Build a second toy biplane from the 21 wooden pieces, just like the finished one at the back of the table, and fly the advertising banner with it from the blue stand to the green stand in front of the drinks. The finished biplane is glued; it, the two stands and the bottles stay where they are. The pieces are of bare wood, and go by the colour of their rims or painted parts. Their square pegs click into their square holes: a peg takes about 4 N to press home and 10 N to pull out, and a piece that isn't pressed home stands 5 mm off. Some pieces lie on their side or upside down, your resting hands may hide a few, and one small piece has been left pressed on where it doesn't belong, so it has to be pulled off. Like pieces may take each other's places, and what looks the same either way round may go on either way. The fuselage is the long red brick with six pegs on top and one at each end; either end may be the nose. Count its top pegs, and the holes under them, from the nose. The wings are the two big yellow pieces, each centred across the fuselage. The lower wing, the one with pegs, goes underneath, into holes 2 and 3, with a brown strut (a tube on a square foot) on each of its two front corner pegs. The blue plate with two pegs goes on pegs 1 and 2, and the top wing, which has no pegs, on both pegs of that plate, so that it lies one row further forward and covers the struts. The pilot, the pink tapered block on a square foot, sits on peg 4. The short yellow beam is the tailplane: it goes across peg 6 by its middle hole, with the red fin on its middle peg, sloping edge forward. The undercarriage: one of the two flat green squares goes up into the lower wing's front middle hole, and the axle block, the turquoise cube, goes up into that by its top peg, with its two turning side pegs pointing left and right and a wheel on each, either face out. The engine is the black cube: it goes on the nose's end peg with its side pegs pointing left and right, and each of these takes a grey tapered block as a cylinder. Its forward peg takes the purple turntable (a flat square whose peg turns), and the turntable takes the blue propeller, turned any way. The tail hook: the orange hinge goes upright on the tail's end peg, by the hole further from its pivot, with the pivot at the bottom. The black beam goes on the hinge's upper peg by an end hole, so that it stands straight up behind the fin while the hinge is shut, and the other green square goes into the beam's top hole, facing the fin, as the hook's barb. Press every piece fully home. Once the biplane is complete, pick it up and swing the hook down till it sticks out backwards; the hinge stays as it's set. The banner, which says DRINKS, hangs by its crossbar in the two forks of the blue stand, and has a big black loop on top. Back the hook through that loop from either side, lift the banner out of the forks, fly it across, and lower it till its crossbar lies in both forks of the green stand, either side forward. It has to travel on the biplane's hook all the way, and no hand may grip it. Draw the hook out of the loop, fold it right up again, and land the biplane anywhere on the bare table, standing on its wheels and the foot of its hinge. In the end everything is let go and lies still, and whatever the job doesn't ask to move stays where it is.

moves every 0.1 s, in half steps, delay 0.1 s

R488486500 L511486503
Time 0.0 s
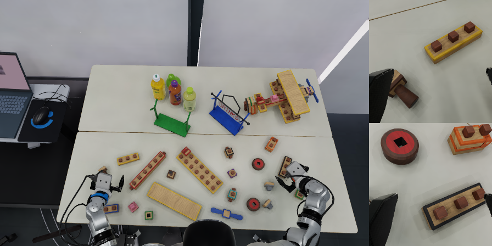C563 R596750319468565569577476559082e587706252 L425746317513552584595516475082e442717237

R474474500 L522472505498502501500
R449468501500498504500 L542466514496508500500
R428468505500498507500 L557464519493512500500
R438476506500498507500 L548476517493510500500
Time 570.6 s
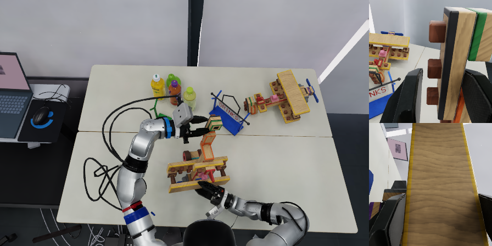C563 R503726301409483538521402505063e582701266 L521666330596524515517491402032e461671285

hold
L501500497500500500506
L501500494500500500506
L480502491
L460506489
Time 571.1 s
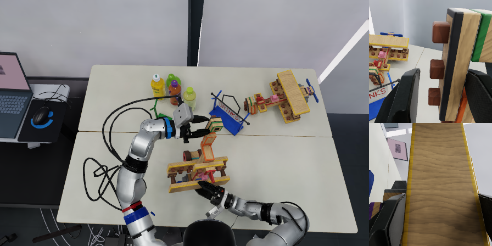C563 R503726301409483538521402505063e582701266 L521666329596524514517491402036e460671285

L442520482
L435532479
L451528481
R497494499498502501490 L458528477503506501500
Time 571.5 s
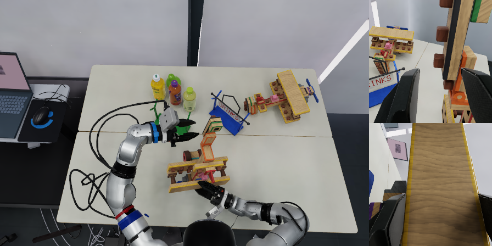C563 R503726301409483538521402505063e582701266 L511669329595525518521490403037e453674281

R494488499495502503490 L451536478
R494484499492502503490 L437546478
R498490501492502503490 L462528481
R497484499486506504490 L464528480502502499500
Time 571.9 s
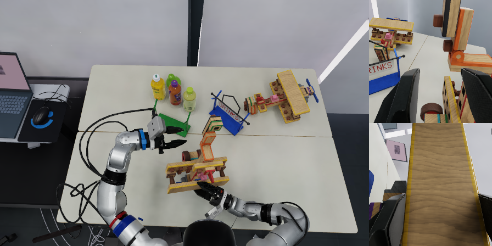C563 R502724300410482539522403507063e582701266 L502676326595525517520491402037e446678277

R492476495478508506490 L457536480
R490472492472508508490 L446544481500496500500
R489470493469508510490 L451544481503496501500
R487468494464510510490 L448546480503494501500
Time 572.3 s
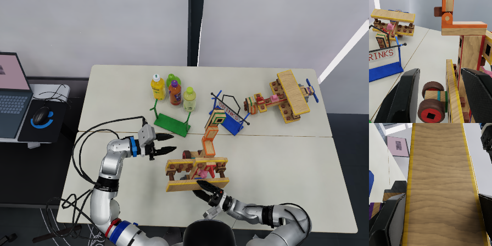C563 R502721300412484545526405516063e584700265 L493683323595526518521490403037e441681271

R488472496470508509490 L459536483503494501500
R486468497469508510490 L460534485504494500500
R485466498467508511490 L456540485502492499500
R486470497473506510490 L460532489502492499500
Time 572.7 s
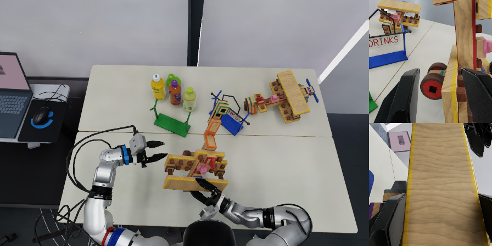C563 R500716300416489554533412533063e584700265 L484693320593527524527490404037e436684264

R488472507473506510490 L462530488504492500500
R489470521470510509490 L457538487503490501500
R491474520476508508490 L463534490501490502500
R487466513474508511490 L464530492503490501500
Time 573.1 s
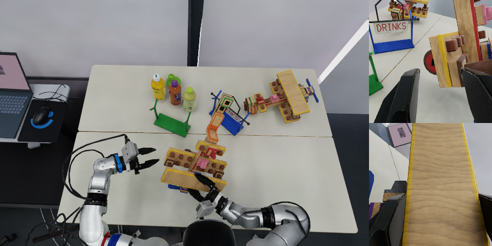C563 R498712302421495561540420545063e582700267 L477701319591528529533490406037e434685258

R483460511469508514490 L457540491503488501500
R479450515461510517490 L447552490501484502500
R480448522459510518490 L447550490502482503500
R485458526458512516490 L450550491500482504500
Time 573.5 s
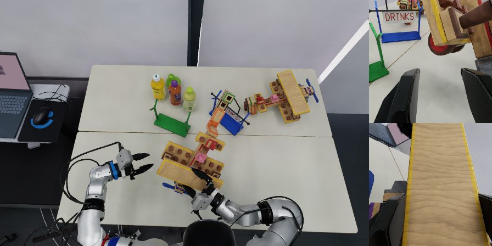C563 R495706304425502566549434557063e577701272 L470709317589528536539490409037e433686255

R486464523457510515490 L451548493500482504500e496520482
R484468524457508515490 L452548494500482504500e497526483
R484468524456508516490 L453550496501482506500
R482470532454508517490 L452546499503482508500
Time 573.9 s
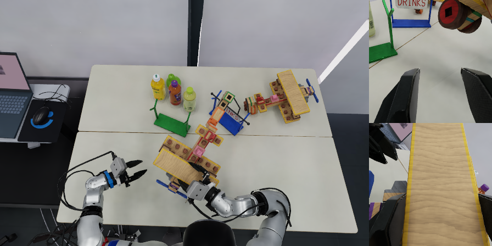C563 R492700307428513569557453568063e569700279 L463719315585529543548489413037e432689252

R485470540454510517490 L453552496500482507500
R488474550454514517490 L454556493499480506500
R488476552455514518490e466478521 L455560492497480507500
R487478551458512519490e467482516 L458558493495480508500
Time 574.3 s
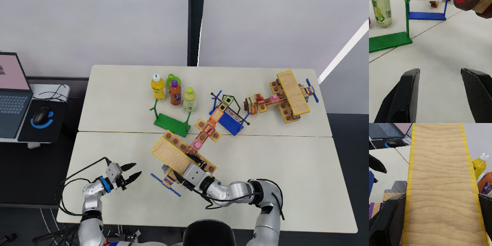C563 R489696313432525569564475573063e563696284 L456727315580529553557492418037e433694250

R489480547461510517490 L461550494495482508500
R494484539469508514490 L467542492495484508500
R492486526479504511490 L474538492496488505500
R492488514487500510490 L479534492496492505500
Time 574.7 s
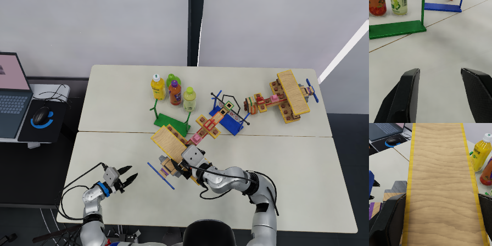C563 R488694321436535568571494570063e559693286 L451733316574531560565493424037e433698250

R491486508494498509490e485502502 L481532493496494505500
R491486505495496508490e485506502 L484526493496498505500
R493484507498498508490 L486526492496498505500
R499486510 L488526491495498503500
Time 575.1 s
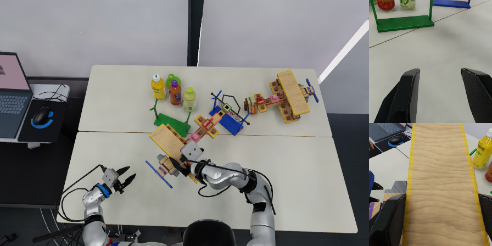C563 R487694322435537566571499571063e556693286 L449737316571531563568494427037e434701250

R496486509497500507490 L486526490495498503500
R493490504497498507490 L489520490495498503500
R492488503499498506490e489502502 L491516489495500503500
R492486498500496507490e489504502 L495512489495502503500
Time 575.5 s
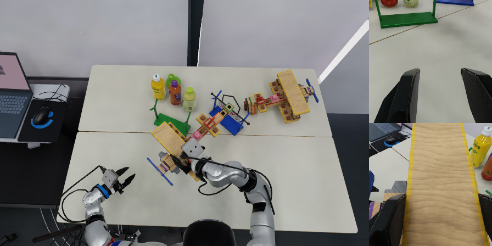C563 R487694324436538567572499569063e556693286 L447739317570532565569494428037e435703251

R493486500500496507490 L495512489495500503500
R499490503 L498510489495500503500
R496490500 L496510490495500503500
R494490499 L496506493
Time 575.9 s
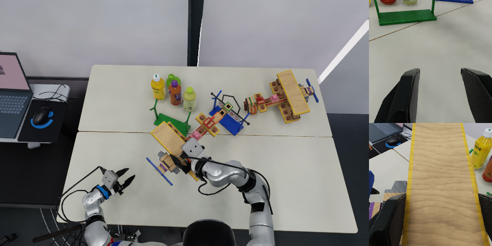C563 R487693324435537567572500570063e555694286 L447740316570533564569494428037e435703251

R497492499 L495506496
R498494501 L496504498
R500496500
hold
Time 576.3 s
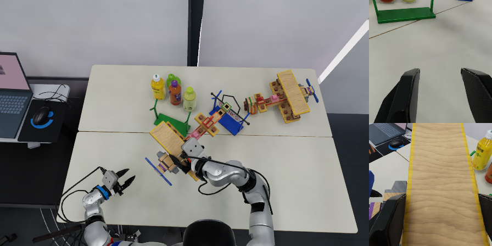C563 R487693324434536566571501570063e555694286 L447741315570534563569494427037e435703251

hold
hold
R501500502
R504500502
R509500506498500501490
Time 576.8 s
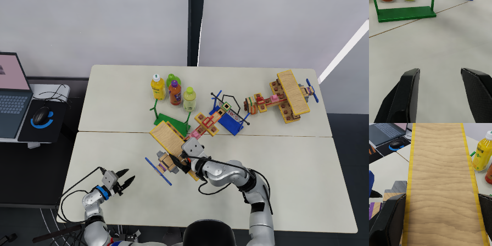C563 R487692324434536566571501570063e555694286 L447741315570534563569494428037e435703251

R512500509
R516502514497500502490
R517504516e501508497
R519506519e501508497
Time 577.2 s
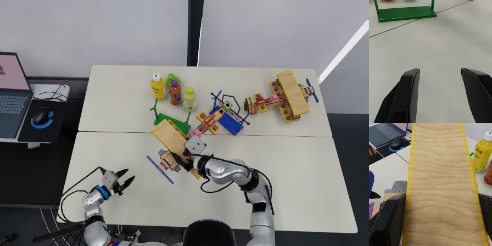C563 R488692325433535566571503570063e556694286 L447741315569534563569494428037e435703251

R520506521
R522506520
R523506521
R520506521
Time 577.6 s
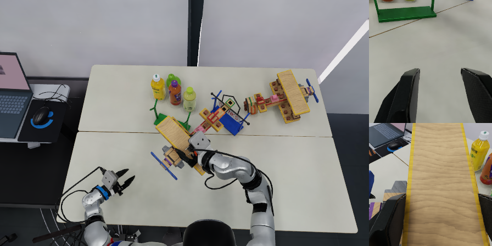C563 R492692329433535566571503570063e557694286 L447741315569534563569494428037e435703251

R520506521
R520506521
R520506521
R518506522
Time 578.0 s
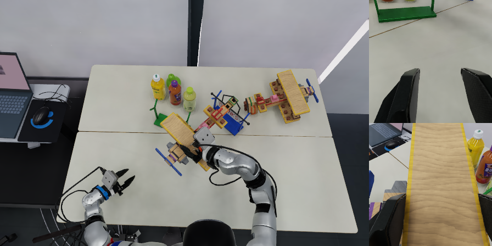C563 R495693332434536566571503570063e560693285 L447741315569534563569494428037e435703251

R517504520
R511502514
R509500511
R506498510
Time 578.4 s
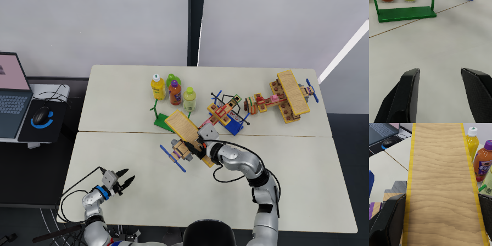C563 R499694335434537565571504570063e562692285 L447741315569534563569494428037e435703251

R507498512
R508498514
R507496512
R506496510
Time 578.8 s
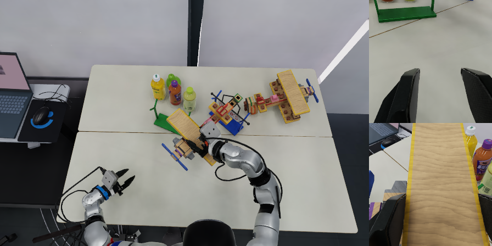C563 R500694337434537565571504570063e563692285 L447741315569534563569494428037e435703251

R505496509
R500496504
R498494501
R498494501
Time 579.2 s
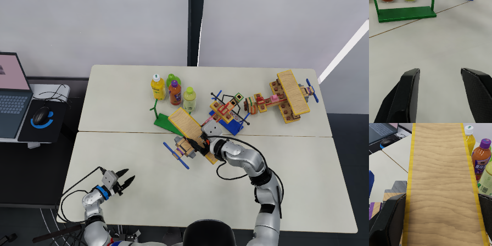C563 R501695338434537565571504570063e564691285 L447741315569534563569494428037e435703251

R498492501
R498492501
R498494501
hold
hold
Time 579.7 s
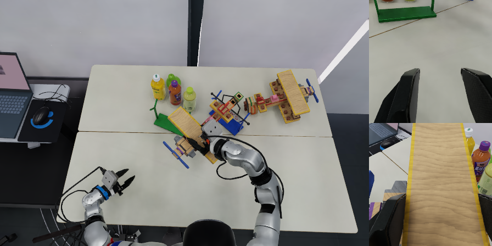C563 R501694338434536566571504570063e564691285 L447741315569534563569494428037e435703251

hold
R497496499
R497492502
R497488502
R495484503
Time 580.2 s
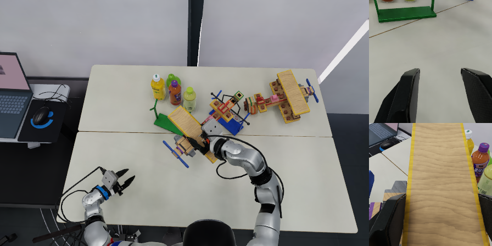C563 R501692339434535566572503570063e563690285 L447741315569534563569494428037e435703251

R496480500
R496474498
R498470497
R499466498
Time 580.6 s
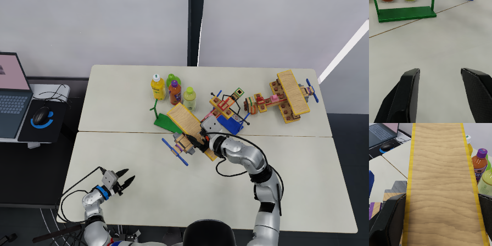C563 R501688339434536566571503570063e562687286 L447741315569534563569494428037e435703251

R499462498
R502462499
R501462497
R502464499
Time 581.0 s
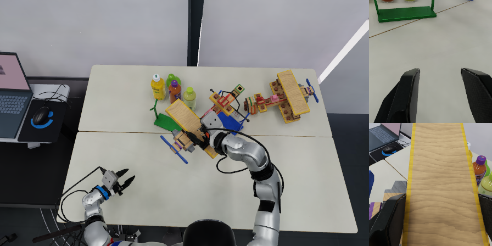C563 R500681339434536566571503570063e561681287 L447741315569534563569494428037e435703251

R503464498
R504466500
R504472500
R503478501
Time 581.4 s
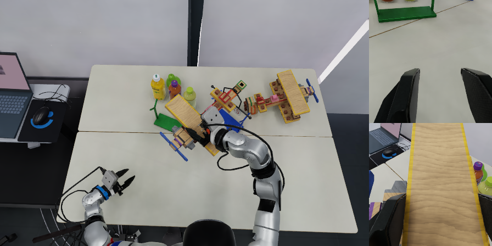C563 R500675339434536566571503570063e559676287 L447741315569534563569494428037e435703251

R503486501
R503492501
R503498501
hold
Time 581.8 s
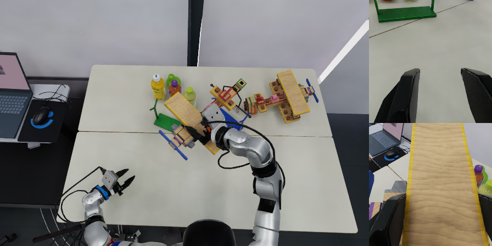C563 R500671339433535565571504570063e558673287 L447741315569534563569494428037e435703251

R503502501
R503502501
hold
hold
hold
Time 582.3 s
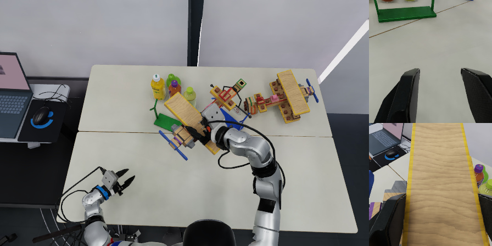C563 R500671339433536565571504570063e558672287 L447741315569534563569494428037e435703251

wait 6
R499494498
R498488497
R493476493
R488470488
R482462485498496501490
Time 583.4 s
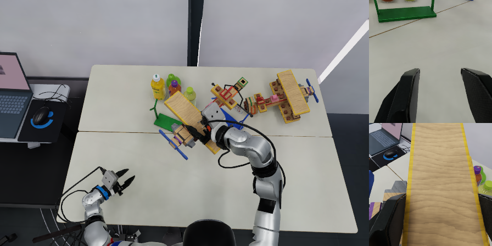C563 R500669338434536566572503570063e557670286 L447741315569534563569494428037e435703251

R476458480498494501490
R469458472498492501490
R465464470497490502490
R458470467495488503490
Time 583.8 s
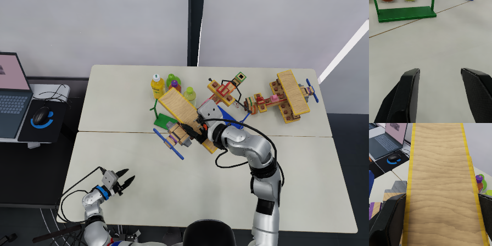C563 R496660335433535565570501571063e554663285 L447741315569534563569494428037e435703251

R455468465497486502490e481464484
R450474461497484502490e482468485
R449480463497484502490
R448490466498482504490
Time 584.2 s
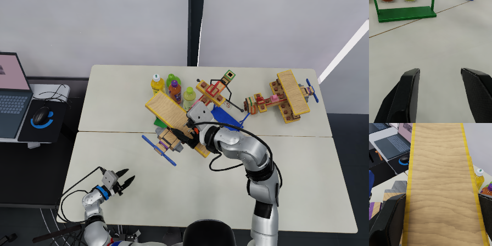C563 R488653328428534560564502577063e550657282 L447741315569534563569494428037e435703251

R446492465498480504490
R444496462499478506490
R442498463499478506490
R441506466500476504490
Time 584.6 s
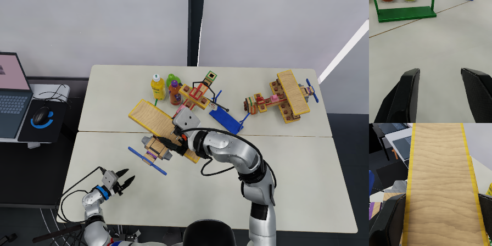C563 R479651321420534550554503584063e545655281 L447741315569534563569494428037e435703251

R442510467500476504490
R442524475501476506490
R448536485501478506490
R458550497500480504490
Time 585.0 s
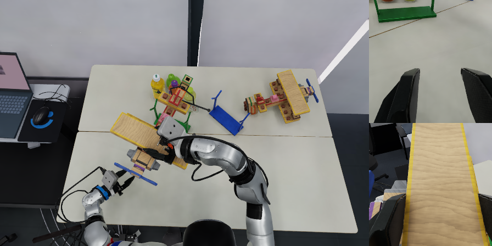C563 R468654313413531537540504591063e542657282 L447741315569534563569494428037e435703251

R471554506502486503490
R482536509502492503490
R489532509502494503490
R495528510
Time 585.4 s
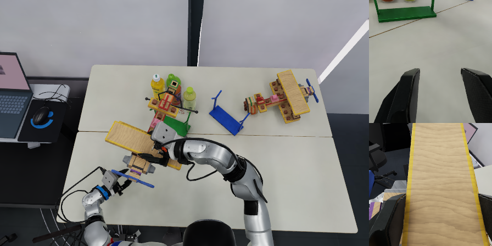C563 R464662313410531530533503594063e541663285 L447741315569534563569494428037e435703251

R496534512
R498524508
R497516507
R500512507
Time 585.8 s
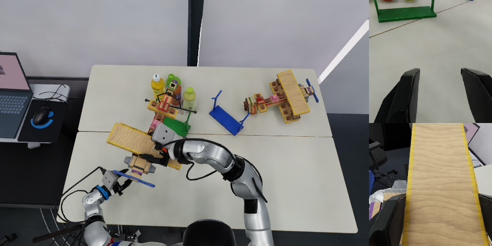C563 R463667314409530529531503595063e542667286 L447741315569534563569494428037e435703251

R501516509
R501518509
R500510507
R499508506
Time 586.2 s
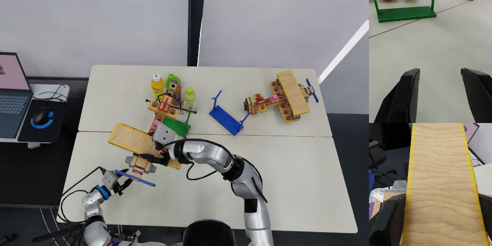C563 R463670315409531529532503595063e542669287 L447741315569534563569494428037e435703251

R500510507
R501512506
R500508504
hold
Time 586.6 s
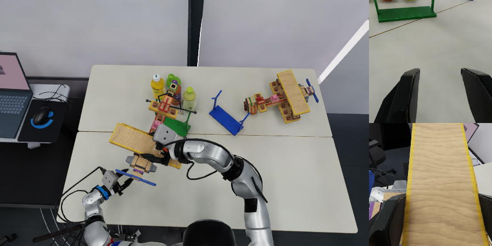C563 R463672316409531529532503595063e542670287 L447741315569534563569494428037e435703251

hold
hold
hold
hold
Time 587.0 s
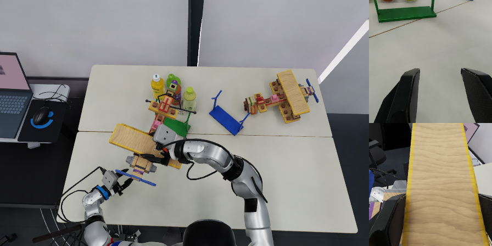C563 R463672316409530529531503595063e543671287 L447741315569534563569494428037e435703251

hold
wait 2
R500500500
R498504501
R499510503499498498490
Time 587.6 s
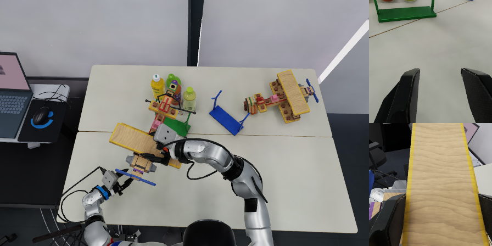C563 R463672316409529529532504595063e543671288 L447741315569534563569494428037e435703251

R498516504
R498524504
R499530503
R500534500
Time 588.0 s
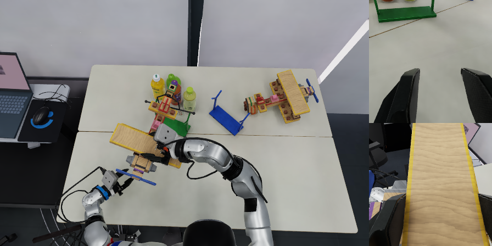C563 R463674317409529528531505595063e543673288 L447741315569534563569494428037e435703251

R498532497
R496530498
R496532498
R496532498
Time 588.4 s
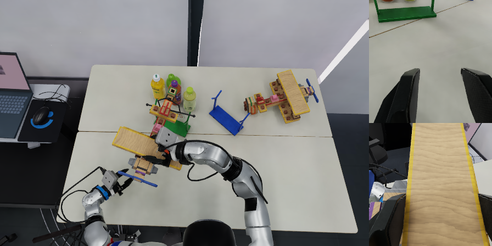C563 R463680317409530528531505595063e544677288 L447741315569534563569494428037e435703251

R495534496
R495532496
R497532495
R494532494
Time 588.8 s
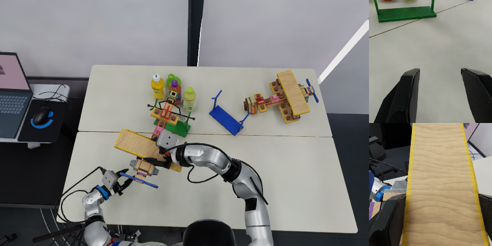C563 R464685317409530528531505595063e545681289 L447741315569534563569494428037e435703251

R494532494
R494522494
R495520491
R495520491
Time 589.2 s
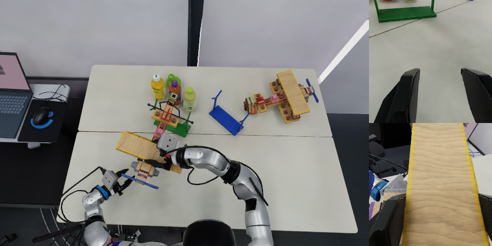C563 R463689317409529529531504595063e546684289 L447741315569534563569494428037e435703251

R493522493
R494522494
R493520493
R495514491
